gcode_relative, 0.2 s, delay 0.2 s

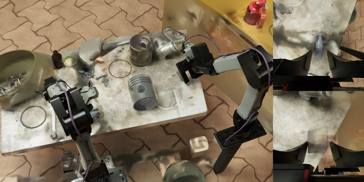R 355 -243 22, 65 9 -76, 22 -97 7, 87. L 308 280 39, 6 -64 -77, -99 -12 3, 58. Camera -417 322 1273, 51 -20 -84, -35 -94 1

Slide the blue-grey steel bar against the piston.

T1 G91 G1 X0.0 Y-0.5 Z-2.3 A1.8 B0.3 C0.2 S87.0
T2 G91 G1 X0.3 Y0.2 Z-4.8 A0.0 B0.0 C0.0 S57.0
